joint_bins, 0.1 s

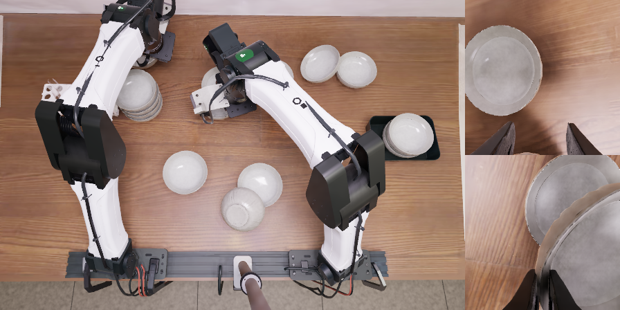R joints 32 119 105 -62 2 -78, 388 -5 130, 22 10 -97, 91 34 24, 9. L joints -9 129 117 -53 -12 4, 538 197 132, 44 14 -89, -13 -97 -22, 37. Camera 59 -4 785, 28 -1 -96, 1 -100 1

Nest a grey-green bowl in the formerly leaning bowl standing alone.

131 130 126 131 129 131 0 129 134 133 129 128 133 100
